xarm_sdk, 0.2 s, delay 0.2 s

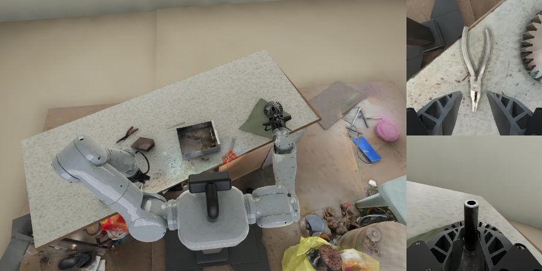R 585 -402 81, 99 -2 -13, 1 -96 27, 15. L 239 332 59, -1 0 -100, 28 96 0, 31. Camera -155 18 1235, 47 -1 -88, -8 -100 -2
right.set_servo_cartesian([585.5, -401.6, 81.4, 114.7, -72.5, 65.1])
right.set_gripper_position(160)
left.set_servo_cartesian([238.9, 331.8, 59.2, -180.0, -0.4, 163.6])
left.set_gripper_position(337)

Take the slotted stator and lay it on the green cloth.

right.set_servo_cartesian([585.7, -402.5, 77.4, 114.3, -72.4, 65.4])
right.set_gripper_position(0)
left.set_servo_cartesian([238.8, 331.7, 59.2, -180.0, -0.4, 163.6])
left.set_gripper_position(348)
